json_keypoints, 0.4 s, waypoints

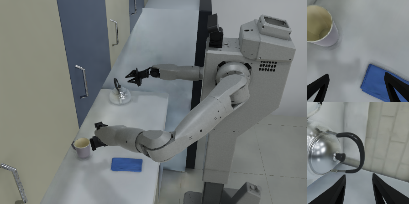R 670 -484 187, 93 10 -35, 34 11 93, 41. L 655 189 151, 25 -47 -85, -85 -52 4, 88. Base. Camera 162 1419 1325, 14 -81 -56, -99 -17 0
{"right": {"points": [557.9, -496.4, 228.7, 659.4, -487.8, 158.2, 680.1, -480.8, 215.4]}, "left": {"points": [625.3, 246.1, 252.0, 609.1, 161.0, 152.8, 701.1, 217.6, 148.2]}, "base": [0.0, 0.0, 0.000]}

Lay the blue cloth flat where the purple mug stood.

{"right": {"points": [558.0, -495.1, 229.2, 659.5, -486.1, 158.8, 680.1, -479.2, 216.1]}, "left": {"points": [598.6, 254.3, 234.9, 561.0, 175.7, 135.7, 666.7, 205.9, 132.7]}}
